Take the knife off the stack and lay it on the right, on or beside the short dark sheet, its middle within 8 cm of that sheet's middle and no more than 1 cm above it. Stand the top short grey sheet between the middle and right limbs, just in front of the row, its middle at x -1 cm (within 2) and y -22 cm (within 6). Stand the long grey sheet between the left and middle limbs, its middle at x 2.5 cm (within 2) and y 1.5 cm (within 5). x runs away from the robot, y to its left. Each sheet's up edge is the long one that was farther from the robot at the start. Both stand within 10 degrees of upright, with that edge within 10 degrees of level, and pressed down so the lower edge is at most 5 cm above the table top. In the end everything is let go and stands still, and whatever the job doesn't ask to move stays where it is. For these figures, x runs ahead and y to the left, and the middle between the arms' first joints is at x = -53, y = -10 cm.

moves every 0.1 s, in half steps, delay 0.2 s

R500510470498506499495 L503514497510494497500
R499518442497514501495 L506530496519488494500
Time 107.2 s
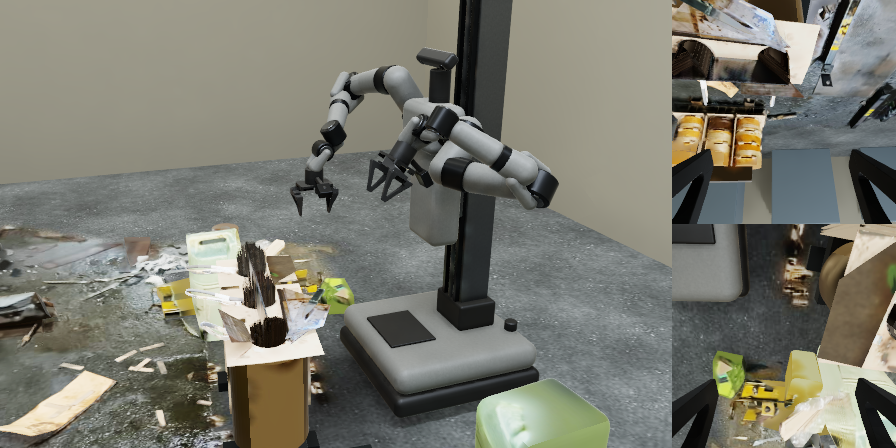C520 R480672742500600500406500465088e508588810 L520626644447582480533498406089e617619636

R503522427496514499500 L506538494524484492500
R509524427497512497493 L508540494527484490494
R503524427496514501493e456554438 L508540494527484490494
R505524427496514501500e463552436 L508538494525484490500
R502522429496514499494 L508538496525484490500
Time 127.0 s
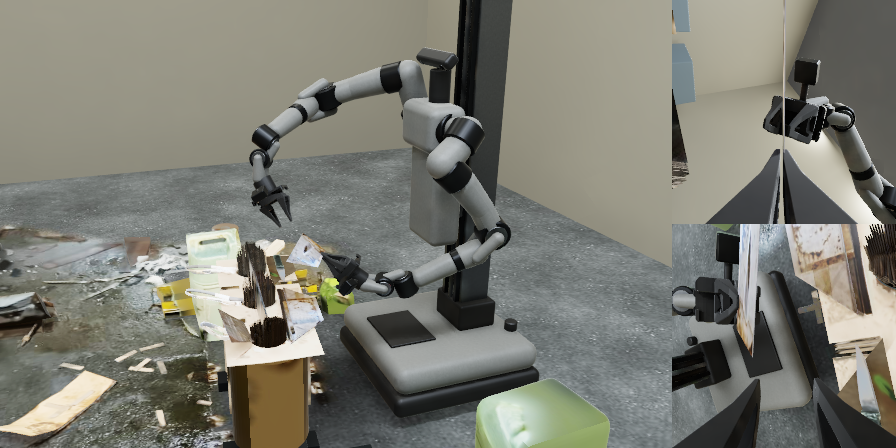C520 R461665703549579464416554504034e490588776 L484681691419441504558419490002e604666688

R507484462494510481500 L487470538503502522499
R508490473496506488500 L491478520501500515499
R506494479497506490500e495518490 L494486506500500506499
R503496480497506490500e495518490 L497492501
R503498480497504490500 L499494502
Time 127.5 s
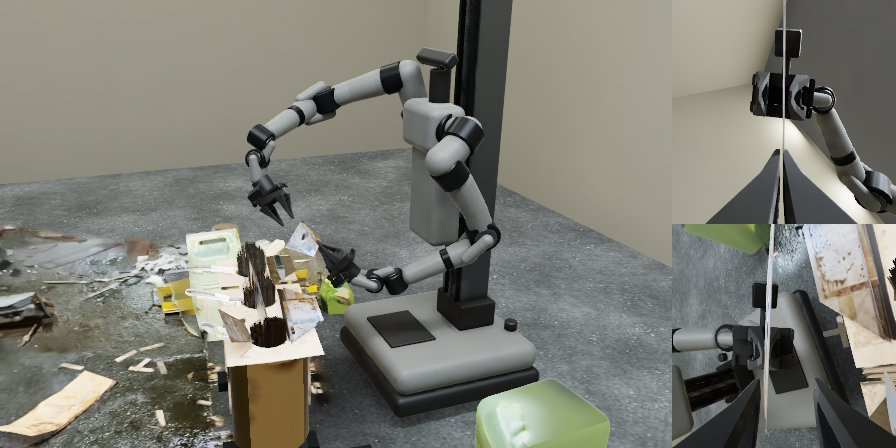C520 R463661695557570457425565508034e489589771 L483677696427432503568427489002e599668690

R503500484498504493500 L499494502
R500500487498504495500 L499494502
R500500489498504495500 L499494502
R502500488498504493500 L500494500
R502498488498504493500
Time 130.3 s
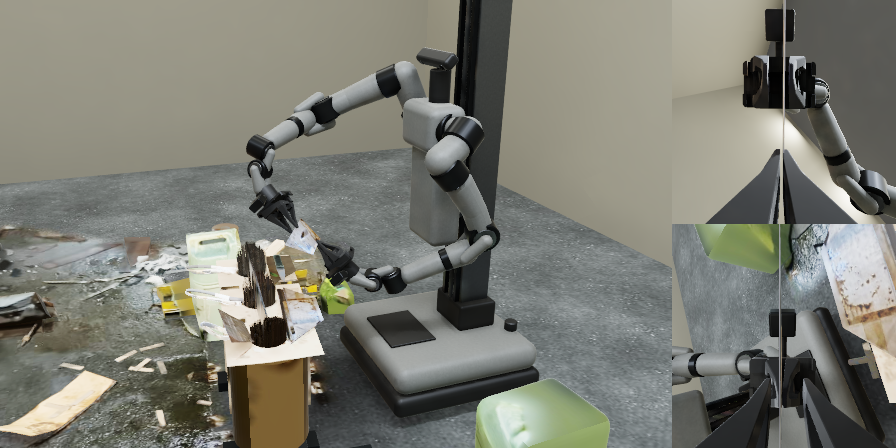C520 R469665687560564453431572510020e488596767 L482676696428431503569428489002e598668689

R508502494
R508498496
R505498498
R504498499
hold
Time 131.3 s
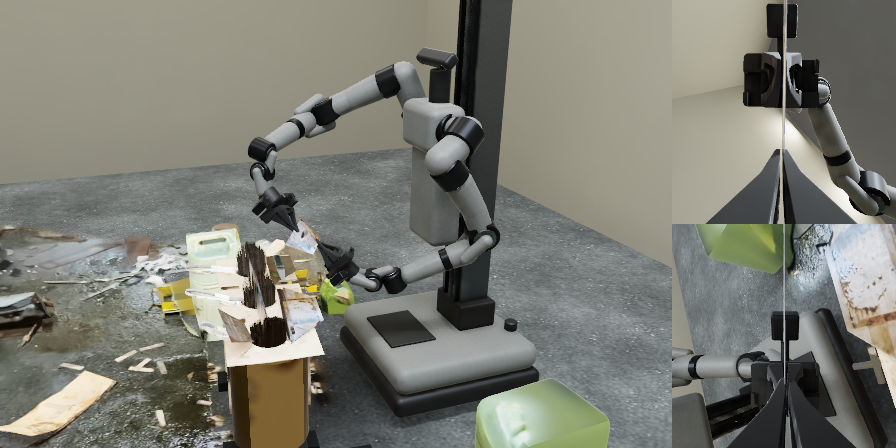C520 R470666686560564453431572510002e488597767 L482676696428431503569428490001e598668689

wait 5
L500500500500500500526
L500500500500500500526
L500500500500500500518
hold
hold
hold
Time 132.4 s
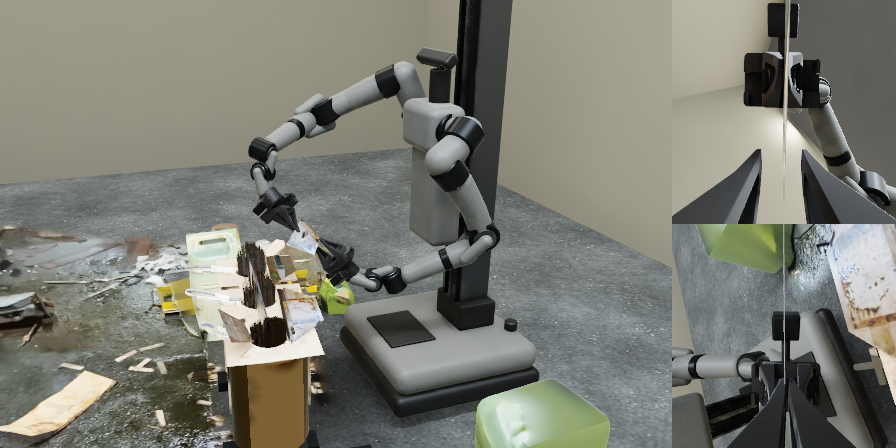C520 R470666686561564453431572509002e488597767 L482676696428431503569428490026e599667689

hold
R482502515500496511499 L519520494499498497513
R467504528501490522499 L540542489499498496513
R463504532500490523499 L543550486498498495507
R458498534499490527499 L531552460497494480500
R454502539499488532499 L519544428496490471500
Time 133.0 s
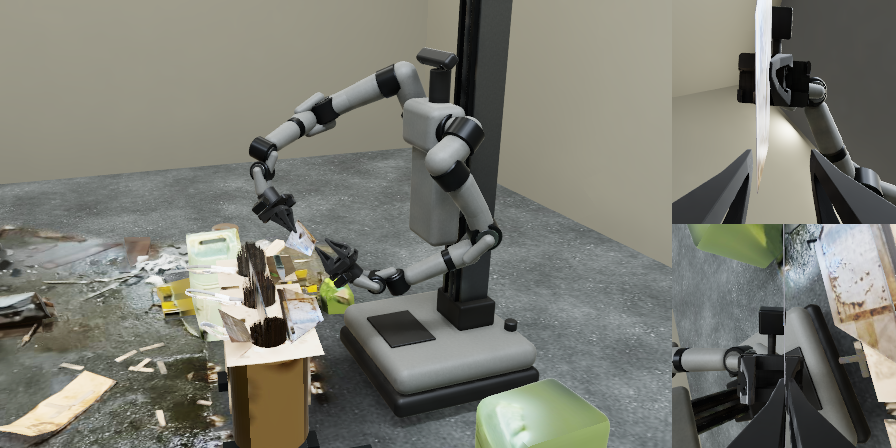C520 R466667690556569455425565507002e489596769 L487681697427431503568428488038e601667688

R466504530501492522499 L512528443495492479500
R463504532500492523499 L512530449495494477500
R457504538500488530499 L514538437496490469500e535484466
R467500528501492522499 L511528445495492477500e524486464
R458500534502494524499 L513530445494494476500
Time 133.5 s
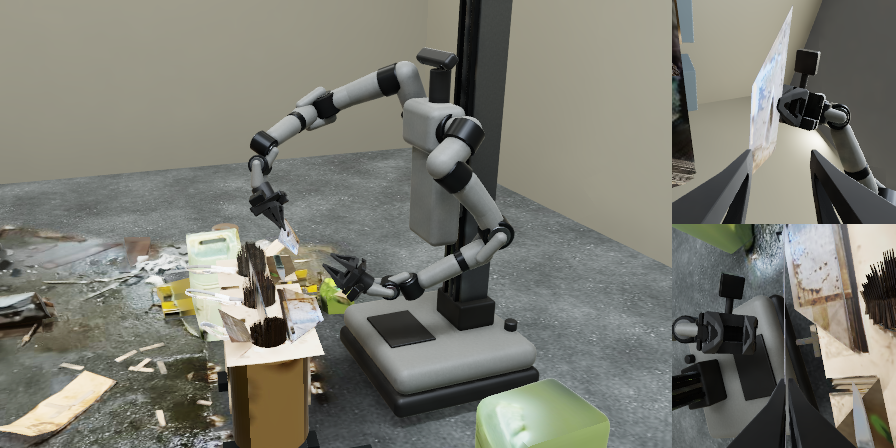C520 R459669697545579459412548497002e490593775 L490688685414449499551415492038e608665685

R455504537501488532499 L512534430496490471500
R467502527500490523499 L513524441495492479500
R461500533500492523499 L515530446495492477500
R455502537500488530499 L515534433494490470500e522480461
R466500530501492522499 L513524441493492478500e515482457
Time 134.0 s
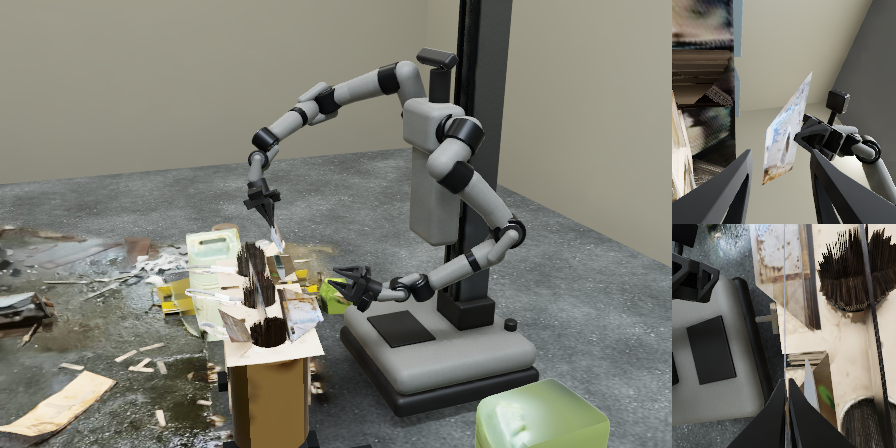C520 R450670704532586461405530491002e491590781 L492695675406466496534406494038e614661678

R463502532501492522499 L511524446493494478500
R460502530501488528499 L506528441494492475500
R467502527500492523499 L506522441495492479500
R472512518501496515499 L500526460495494483500
R479520505502494513499 L494528470494494487500e487498478
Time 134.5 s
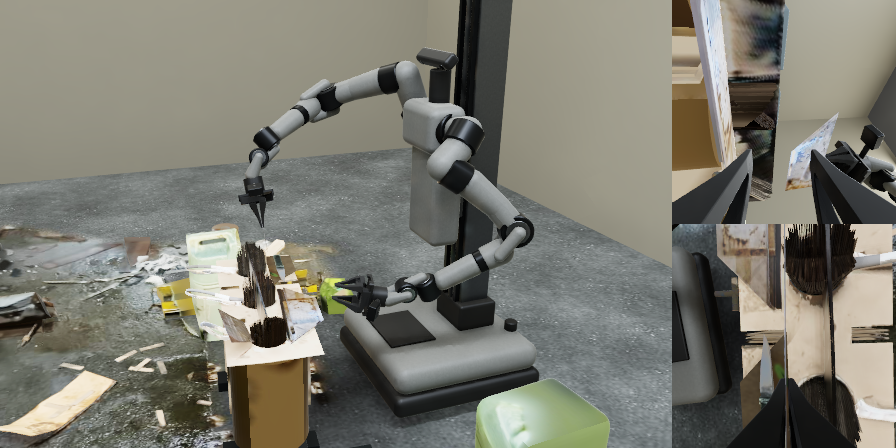C520 R441671712516591462402510483002e492589785 L494703664401488491513401497038e616658672

R483524500500496511499 L490526473495494490500e483498475
R489526500502498507499 L489520488497498490500
R489522502502498505499 L494520494499498491500
R489516500500496506499 L496520492499498491500
R491512501500498506499 L496516494498498493500
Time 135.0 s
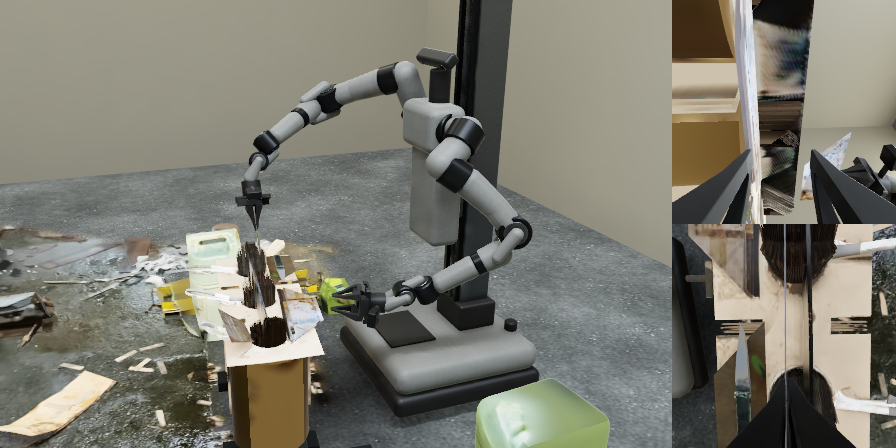C520 R438675712511592463402505481002e492591785 L493707660401494488506400500038e614658669

R490512503 L496514494
R488512504502498505499 L498514495499498496500e490498486
R490512503502498505499 L495512496500498494500e491498484
R494508500 L496508494
R494506500 L499508491
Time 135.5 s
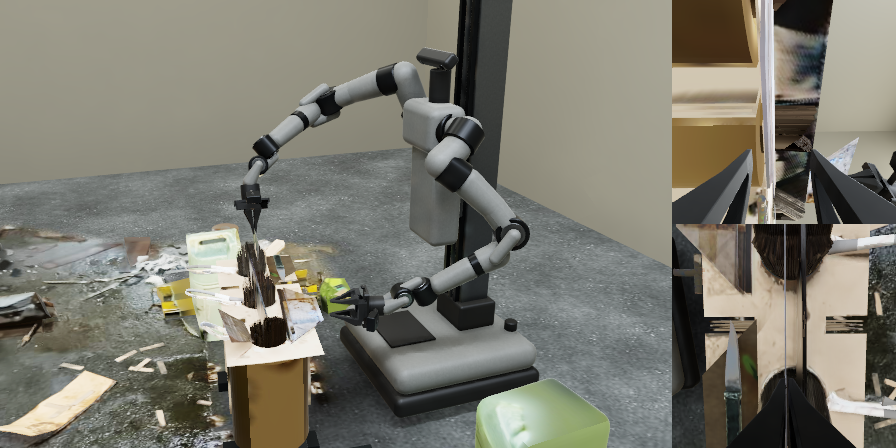C520 R437677712509592463402502480002e492592785 L491710659401498487502400500038e612659668

R493504502e501510504 L504508495
R495504502 L503506497
L503504497
L503504497
L503504497
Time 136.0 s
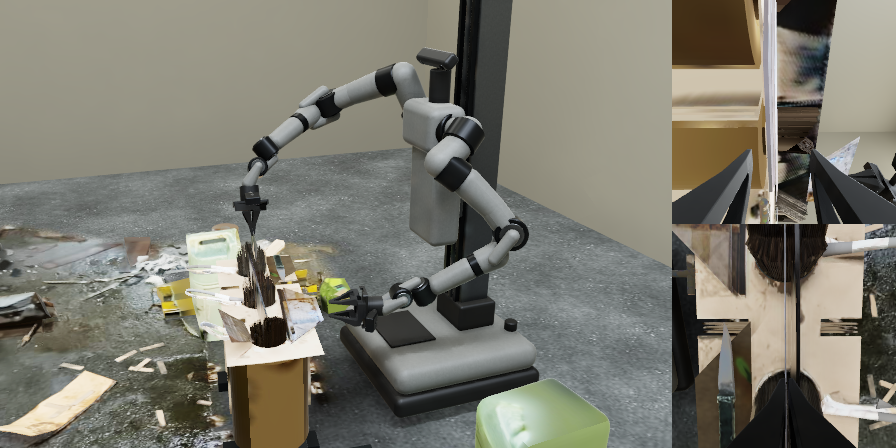C520 R436678711508592462402500480002e492594785 L491710659401499487501400500038e612659667

L501504498
hold
hold
hold
hold
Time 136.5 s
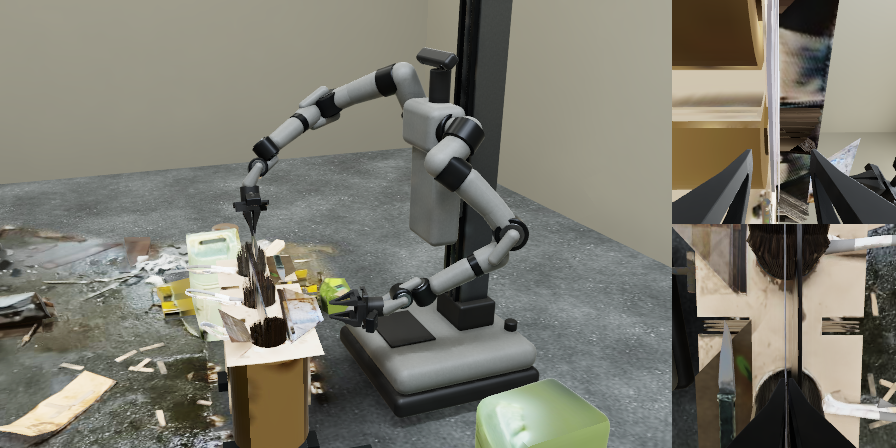C520 R436678711508593463402500479002e492594785 L491711659401499487501400500038e611659667

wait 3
R496502501 L496500499
R494504500 L492500499
R492506497 L487500500
R492508499 L487500500
R493506495497502501499 L487500500
R494506494 L487500502
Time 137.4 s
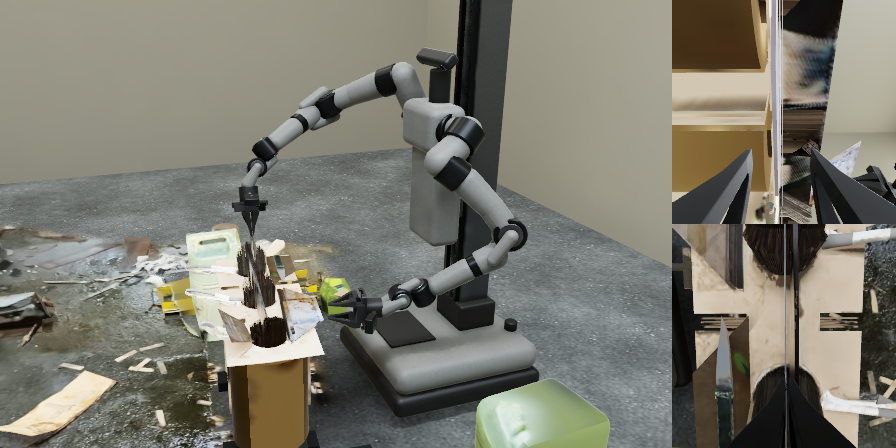C520 R435679712508593464402501480002e492595784 L490712658401500487500400501038e610659666

R493506495 L489500502
R492508497 L489498502
R495508496 L486498504
R497510497 L485498505
R497512497 L486498504
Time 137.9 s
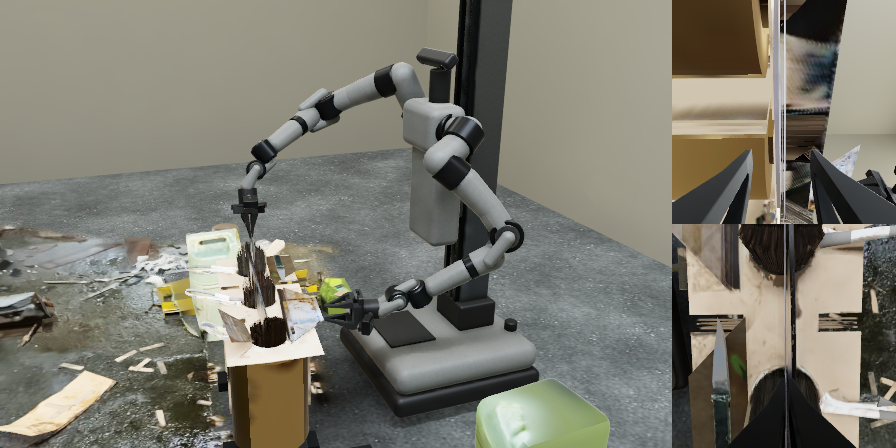C520 R434681712508593463402501480002e491596784 L487712657401500486500400500038e608660666

R497512497 L486498504
R497510497 L485498505
R497508497 L487498506
R496510499 L492498506
R496514501 L495498507
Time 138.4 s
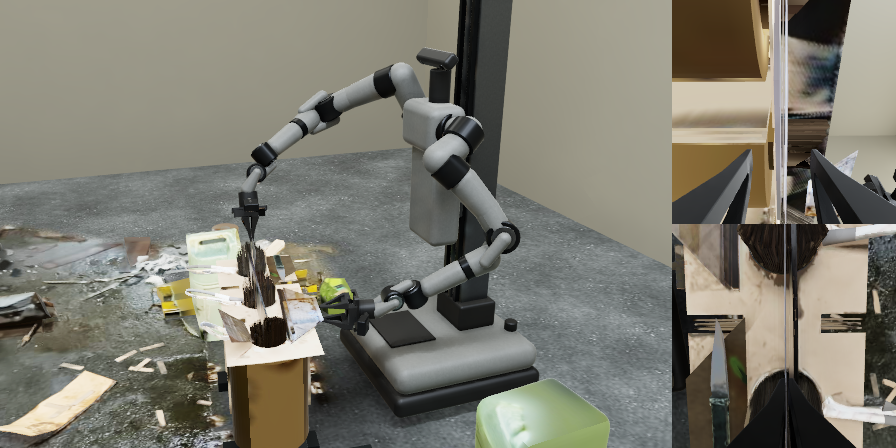C520 R435683712508592463402501480002e491597783 L485712656401500485500400501038e606661667

R496516505 L497498509
R497514503 L497498508
R497512501 L498498506
R497514503
R497512501
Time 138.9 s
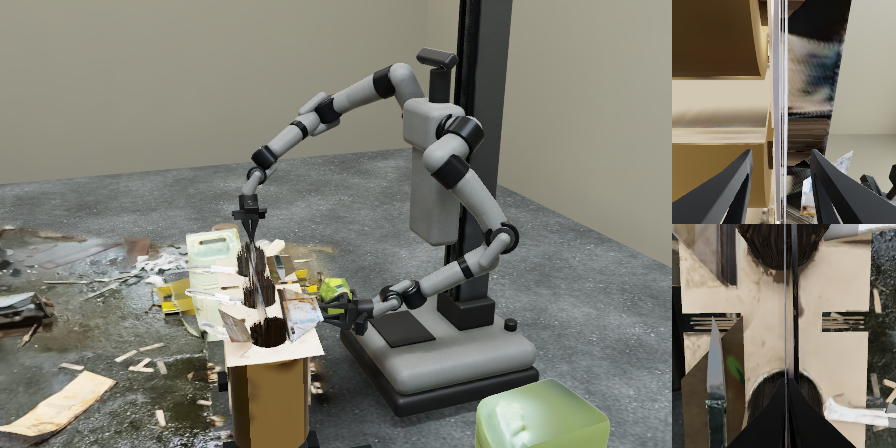C520 R434686713508593463402501480002e491599783 L485712657401500486500400500038e605661667

R499512502
R499512502
R499514502
R499516504
R499516504
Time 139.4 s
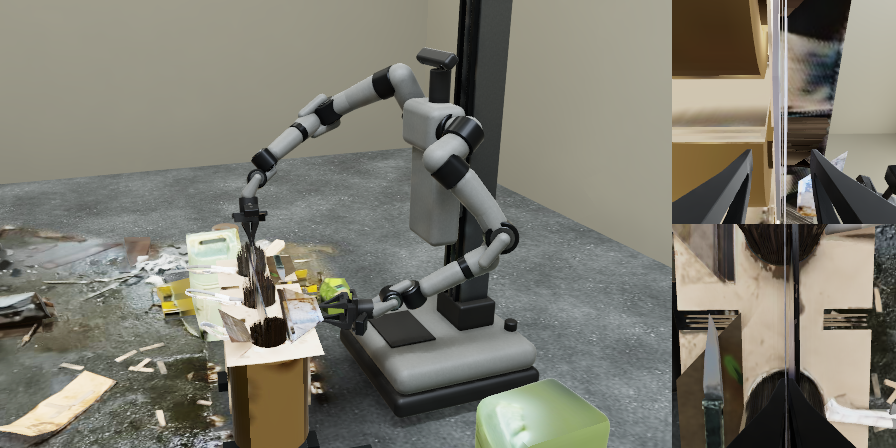C520 R434688714508593463402500480002e491600783 L484712657401500487500400501038e605661667

R499514502
R501514503
R501516503
R501516503
R501516504
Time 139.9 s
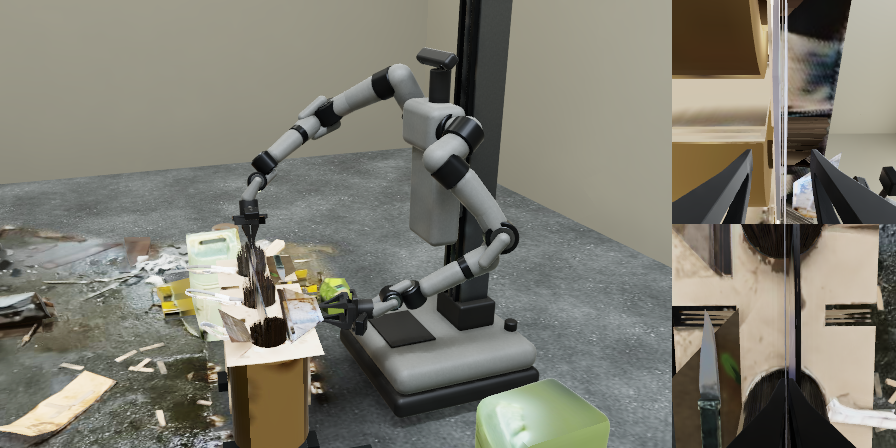C520 R434691715507593463402500480002e491601783 L484712657401500487500400500038e605661667

R501516503
R501512503
R503508499
R503506499
R503506499
